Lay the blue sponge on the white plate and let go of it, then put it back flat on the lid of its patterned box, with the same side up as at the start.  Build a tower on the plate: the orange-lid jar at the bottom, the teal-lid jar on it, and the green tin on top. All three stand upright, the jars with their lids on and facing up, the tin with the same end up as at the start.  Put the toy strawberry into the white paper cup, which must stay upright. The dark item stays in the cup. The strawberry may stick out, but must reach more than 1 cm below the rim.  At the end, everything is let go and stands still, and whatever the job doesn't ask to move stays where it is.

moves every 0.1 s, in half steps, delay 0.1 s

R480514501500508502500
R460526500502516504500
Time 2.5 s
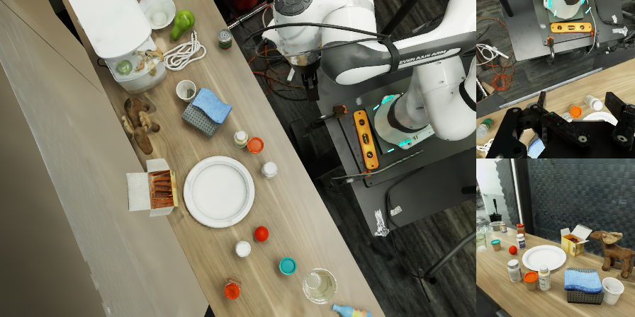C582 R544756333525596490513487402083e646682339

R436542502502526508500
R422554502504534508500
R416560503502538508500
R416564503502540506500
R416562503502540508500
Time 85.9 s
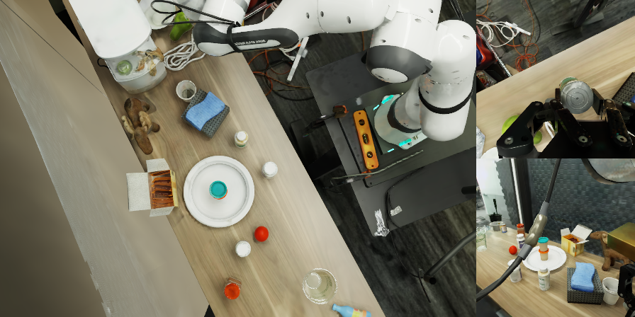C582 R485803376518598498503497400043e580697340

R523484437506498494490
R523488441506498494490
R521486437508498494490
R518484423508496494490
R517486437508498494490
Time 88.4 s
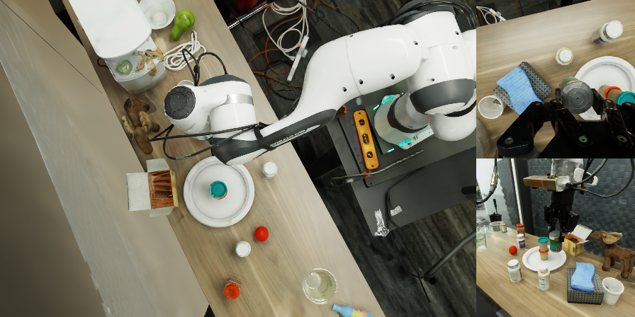C582 R487789304519598501524496403043e589691323

R490496436508498496490
R490498432508498496490
R488496421508498496490
R487500439508500496490
R487500439508498496490
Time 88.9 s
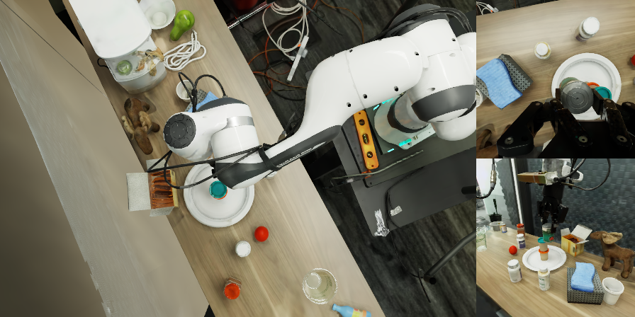C582 R487787290519598502528496404043e588692319

R487502443508500498490
R487502445508500498490
R487504449510500497490
R488504457510500495490
R489506475510502497490
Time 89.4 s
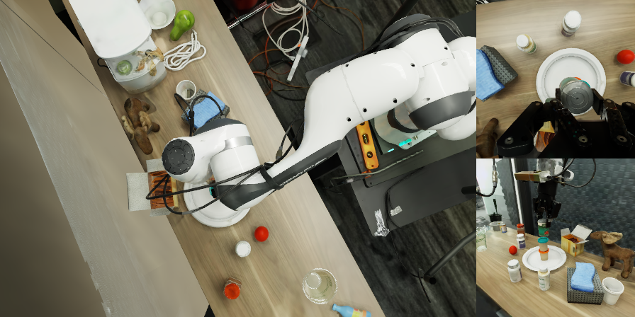C582 R487786278519598502531496405043e586694316

R487508481510502497490
R487510487510502497490
R489510485510504497490
R489512485510504497490
R491512484508504498490
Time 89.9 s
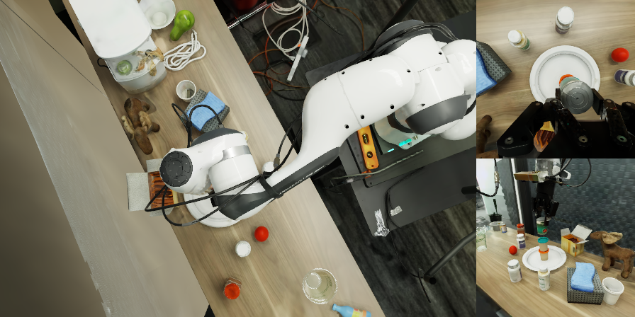C582 R486786274519598503532496405043e584695314

R491512484508502498490
R491512486508504498490
R492510492510504497490
R492508496510504497490
R492508500510504497490
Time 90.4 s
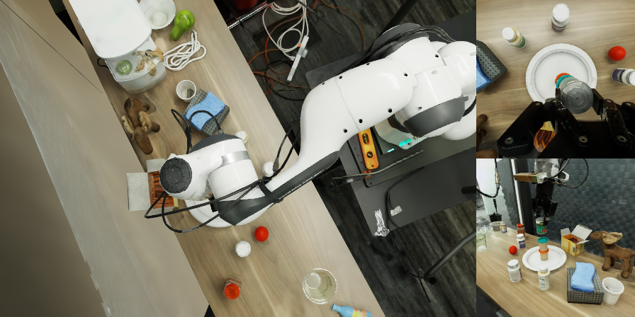C582 R486787271519598503532496405043e583696313

R492508502508504498490
R492508502508504498490
R492508502508502500490
R494506500
R496504500
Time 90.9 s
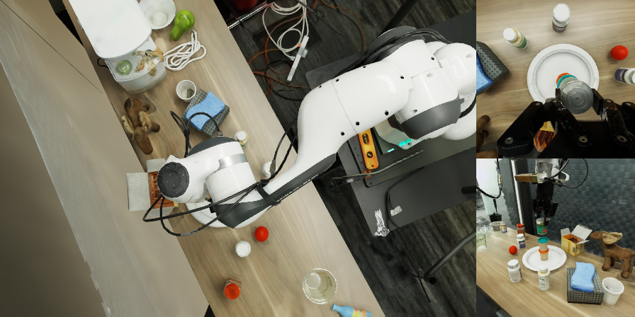C582 R485787271520598505531499405043e581697312

hold
R500498502
R500496504
R502498504
R504498502
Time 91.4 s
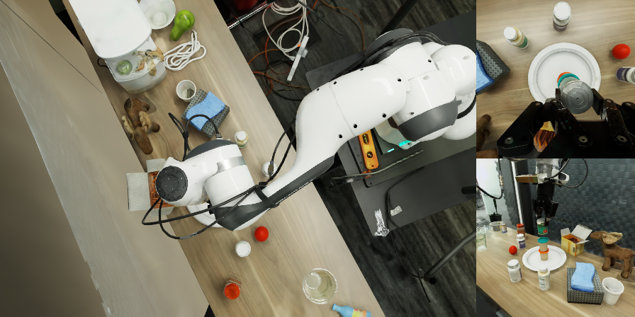C582 R485788271520598506531500405043e581698312

R504498500
R504498500
R504498500
R504498502
R504498502
R504498502
R504512500
R504524498
R504534498
R502540498
R496538496
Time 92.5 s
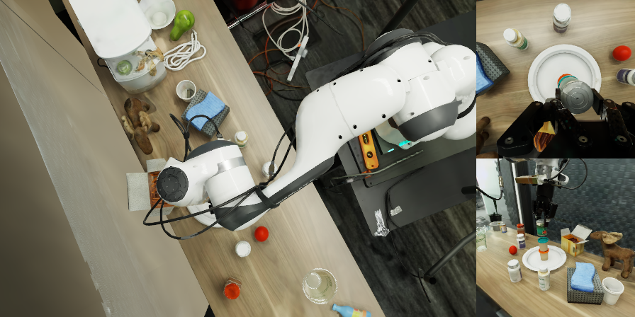C582 R486789271521598507531500405043e581698312

R492534496
R492526494
R490522495
R490518495
R490518495
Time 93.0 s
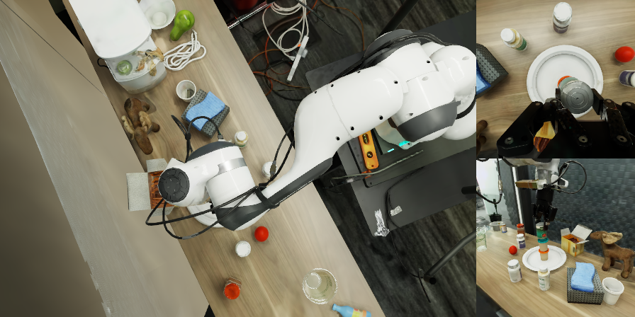C582 R486792271521597507531500405043e580698311

R490518495
R490518495
R490518495
R490518495
R494516494
R496512496
R498506498
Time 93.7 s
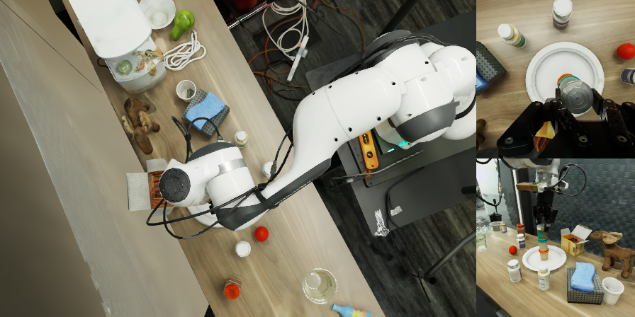C582 R485795271520598507531500405043e580699311

hold
R500500500
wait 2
R502502500
hold
R502504500
R500502500500500498522
R500502500500500498522
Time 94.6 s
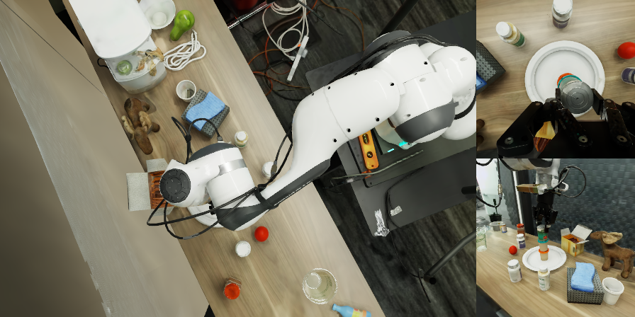C582 R485796270519598506531500405043e580699311

R500500500500500500522
R500500500500500498517
R500500500500500498509
hold
hold
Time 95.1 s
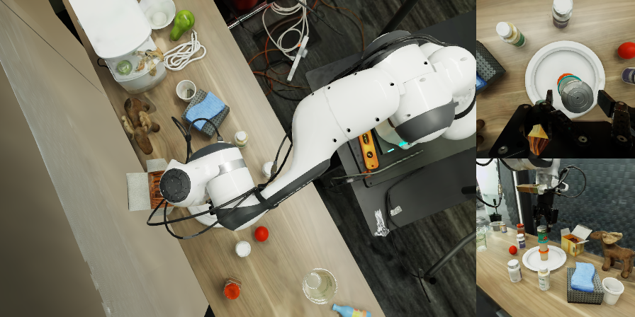C582 R485796271520598507531500405065e580699311

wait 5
R500478498
R500460498
R505424490496498506500
R515396483495496512500
R540408466493492516500
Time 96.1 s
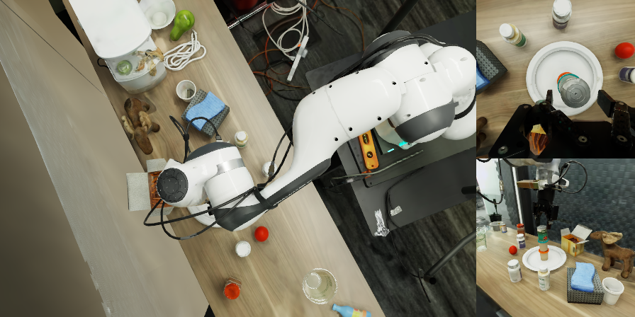C582 R484791270519598506531500405065e581698311

R565432450493490518500
R577464448493490518500
R583506447493492518500
R581534451493494520500
R580548456493498520500
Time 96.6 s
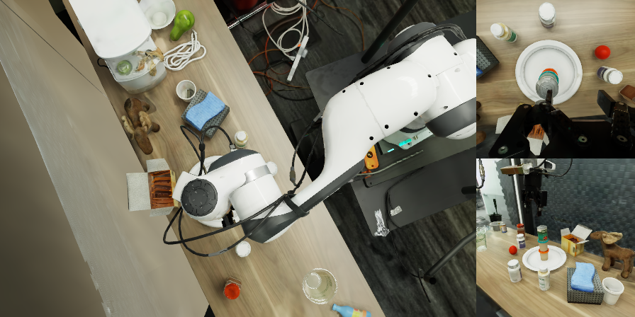C582 R492780260509600503538499407065e591691312

R580556458493498522507
R578558460493498522507
R576556462493498522505
R574558464493496524500
R570558466493496524500
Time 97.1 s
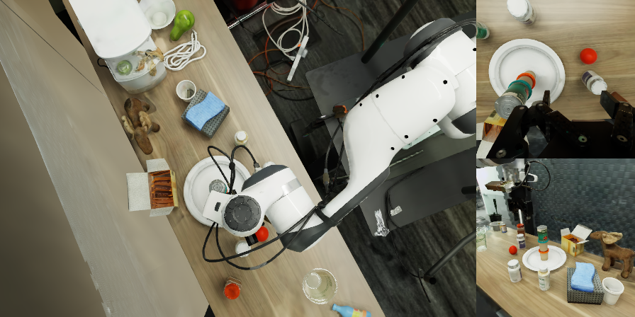C582 R503791249500600497542498409072e598688313

R568558470493496524500
R561558475493496524500
R553554481493496522500
R545546487495498520500
R540536492495498516500
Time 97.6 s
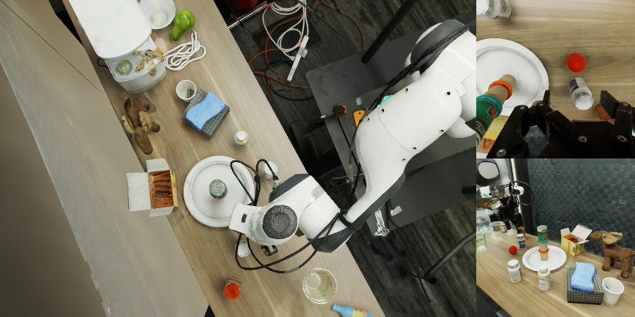C582 R511804241489599493546498411072e602686312

R534526494495500514500
R526514497497500512500
R520512499499500510500
R518510499498500508500
R516512497498502508500
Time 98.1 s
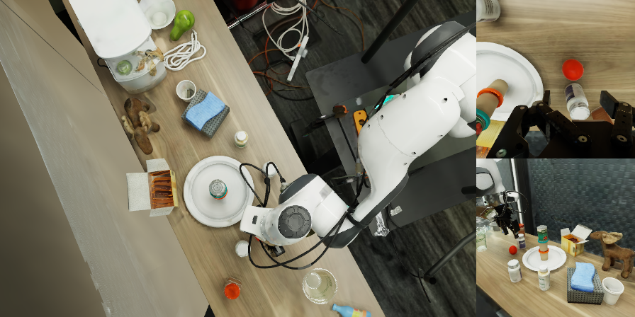C582 R515809240485598491547499412072e602687311

R516516497498502506500
R516520495498502506500
R514522495496500506500
R512518495496500506500
R512512495498500506500
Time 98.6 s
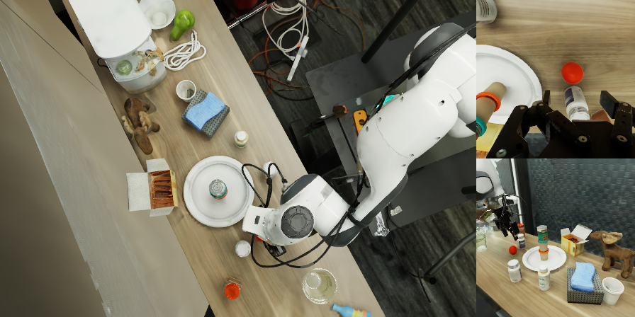C582 R516812239484598491547499412072e602687311

R510504497498500506500
R510500497498502506500
R510500497498502506500
R510500497
R512500499
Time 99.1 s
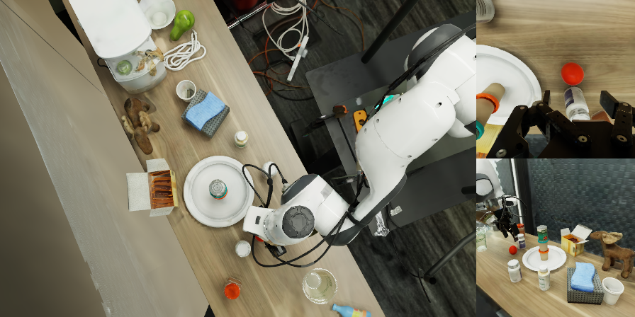C582 R516813239483598491547500412072e601687310

R510498499
R506496502
R504492504
R502492504
R502494504
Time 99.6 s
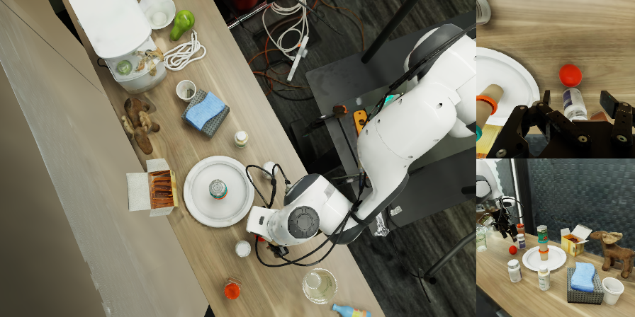C582 R517813239481598490546500411072e602687310

hold
hold
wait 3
R492530496
R488560495
R486560493
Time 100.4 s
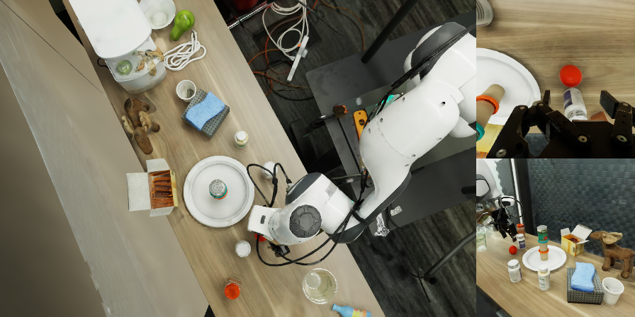C582 R517813239481598490547500411072e602687311

R484576493
R484584493
R482576493
R484566493
R486546493
